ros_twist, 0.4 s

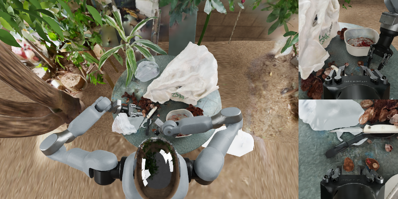R 293 -10 20, 19 28 -94, 80 -61 -2, 41. L 388 91 163, 6 -81 -58, -100 -7 1, 41. Camera -19 13 1313, 41 2 -91, 2 -100 -2

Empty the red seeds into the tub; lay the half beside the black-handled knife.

right_twist: {linear: {x: 0.002, y: 0.000, z: 0.114}, angular: {x: 0.09, y: -0.08, z: 0.01}}
right_gripper: {position: 0.042}
left_twist: {linear: {x: -0.001, y: 0.000, z: 0.001}, angular: {x: 0.00, y: 0.01, z: 0.00}}
left_gripper: {position: 0.042}
